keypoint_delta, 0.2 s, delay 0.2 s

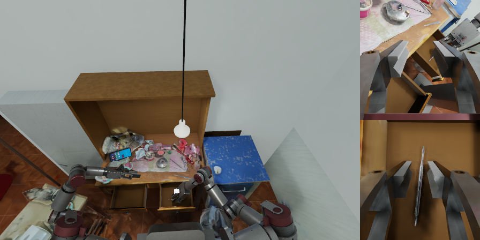R -35 1261 406, -44 90 -4, -7 1 100, 23. L -276 1040 484, 75 62 23, 58 -46 -67, 35. Camera 1200, 0 73 68, 100 -1 0

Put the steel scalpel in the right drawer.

R505404516506505501510505510 L500500500503498497498502503
